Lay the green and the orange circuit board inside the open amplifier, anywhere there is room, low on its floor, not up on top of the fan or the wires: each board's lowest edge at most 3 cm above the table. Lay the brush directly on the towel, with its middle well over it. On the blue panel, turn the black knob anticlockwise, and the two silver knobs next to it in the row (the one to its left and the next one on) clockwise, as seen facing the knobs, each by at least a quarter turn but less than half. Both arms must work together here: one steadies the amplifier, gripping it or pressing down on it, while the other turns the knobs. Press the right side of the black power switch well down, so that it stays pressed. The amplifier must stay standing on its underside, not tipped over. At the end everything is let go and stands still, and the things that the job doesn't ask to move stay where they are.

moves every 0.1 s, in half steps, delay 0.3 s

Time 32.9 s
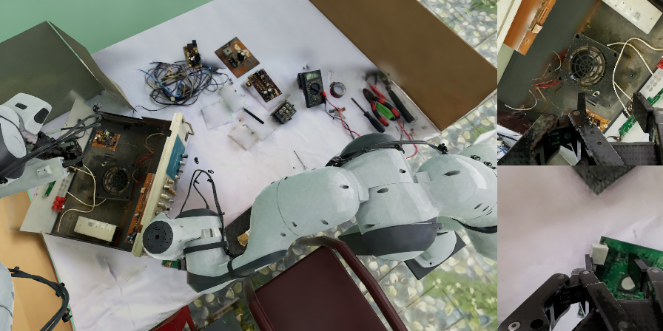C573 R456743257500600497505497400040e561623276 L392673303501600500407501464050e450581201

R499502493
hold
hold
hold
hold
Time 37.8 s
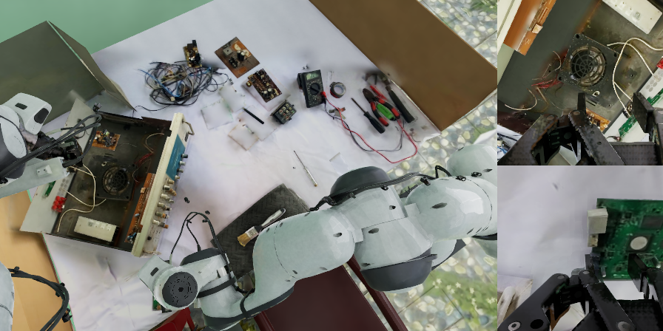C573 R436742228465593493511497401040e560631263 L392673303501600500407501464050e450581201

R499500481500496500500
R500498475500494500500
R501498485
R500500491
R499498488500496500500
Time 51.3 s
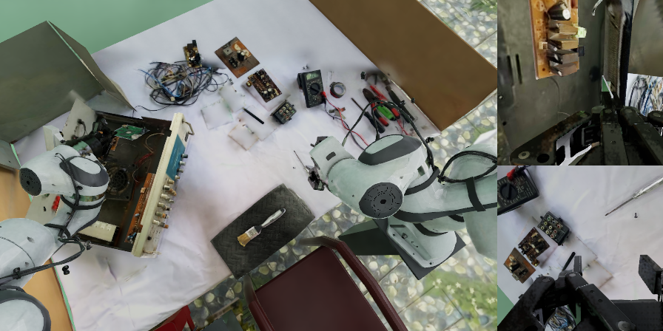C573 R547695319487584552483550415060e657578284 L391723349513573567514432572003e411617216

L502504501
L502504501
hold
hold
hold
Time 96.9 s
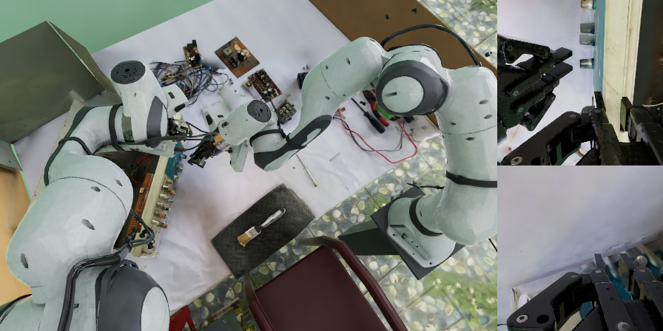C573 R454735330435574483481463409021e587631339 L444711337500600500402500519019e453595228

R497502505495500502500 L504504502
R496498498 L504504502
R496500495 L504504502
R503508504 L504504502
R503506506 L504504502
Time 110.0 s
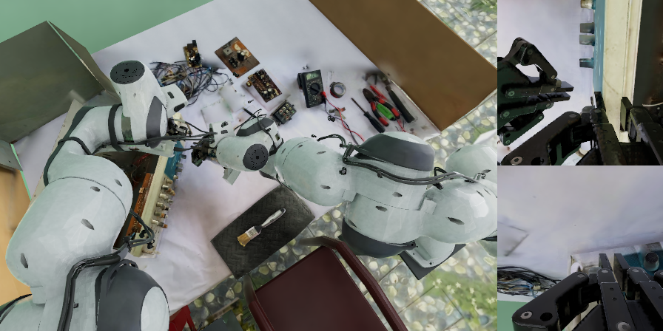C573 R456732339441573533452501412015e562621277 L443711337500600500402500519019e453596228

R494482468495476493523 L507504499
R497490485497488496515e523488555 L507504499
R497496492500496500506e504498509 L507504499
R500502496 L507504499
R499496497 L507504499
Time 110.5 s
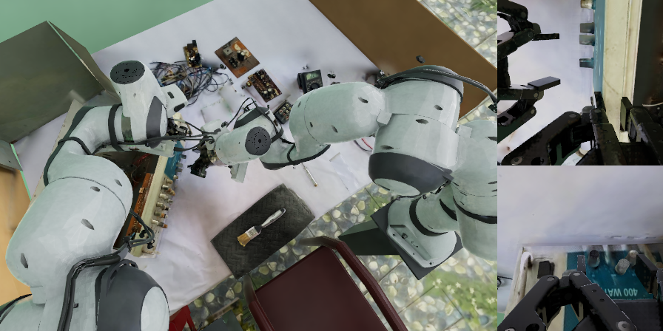C573 R456728327440579513479501402054e572610299 L443711337500600500402500519019e453596228

R497494510 L507504499
R498496504 L507504499
L507504499
L507504499
L507504499
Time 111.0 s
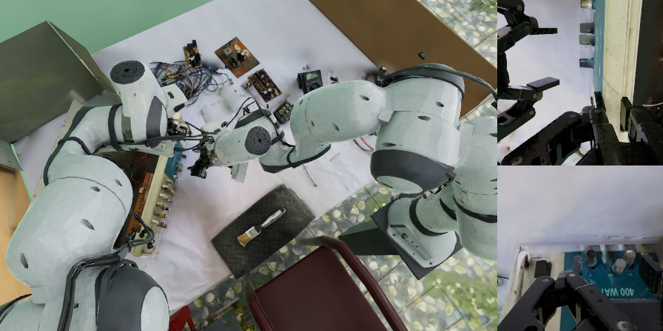C573 R456728326440579512481500402060e572610300 L443711337500600500402500519019e453596228

L507504499
L507504499
L507504499
R521484499 L507502499
R541466499 L507500499
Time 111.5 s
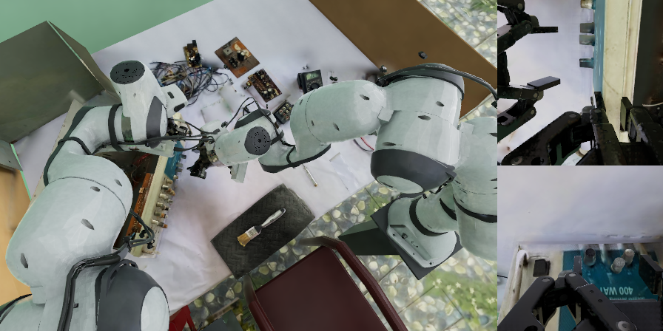C573 R455727326440579512481500402060e573609300 L443711337500600500402500519019e453596228

R556454496 L507500499501500498530
R555458495 L507500499501500498530
R550464495 L507500499501500498529
R549464496 L506496501501500498521
R532476499 L506454501501500498512
R513492498 L505416498
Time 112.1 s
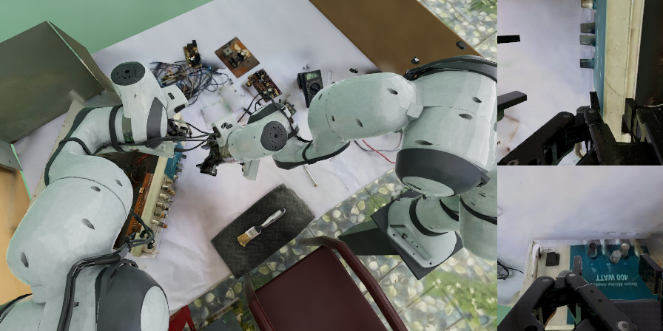C573 R465719326440579512481501402060e579600297 L443712337500600500402500519031e453595228

R497506496 L503392495
R496504498 L505402496
L505452498
L504486497
L504506497
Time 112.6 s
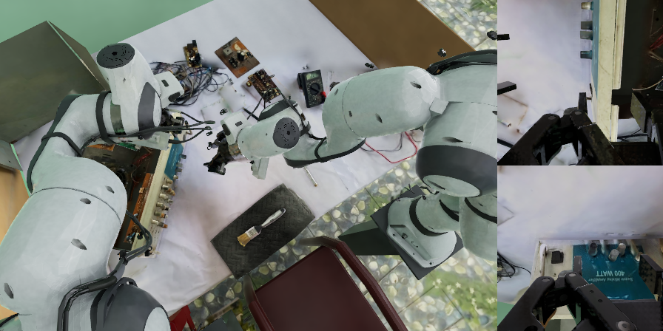C573 R471715325440579512481501402060e584596296 L444695337500600501402500519048e455591223

hold
hold
hold
hold
hold
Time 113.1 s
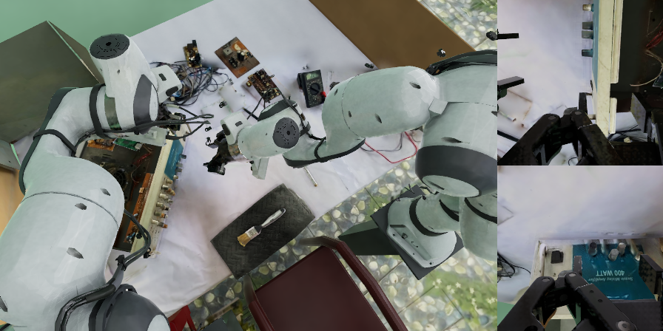C573 R471715325440579512481500402060e584596296 L444691337501600501402501519048e455590222

hold
hold
hold
hold
hold
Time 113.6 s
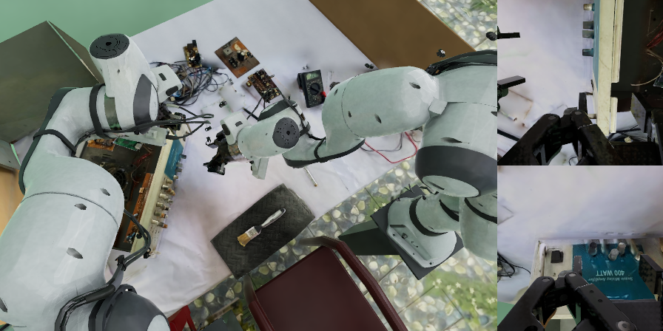C573 R471715325440579512481501402060e584596296 L444691337501600501402501519048e455590222

hold
hold
hold
hold
hold
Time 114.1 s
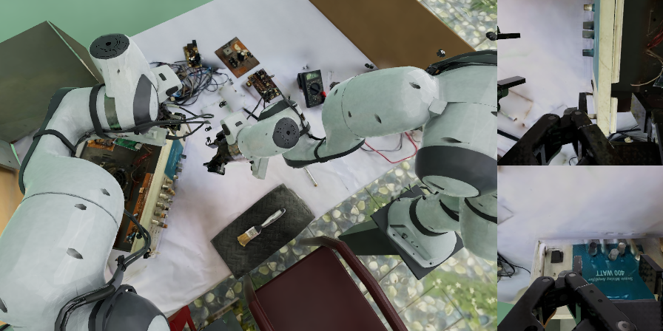C573 R471715325440579512481501402060e584596296 L444691337501600501402501519048e455590222

done
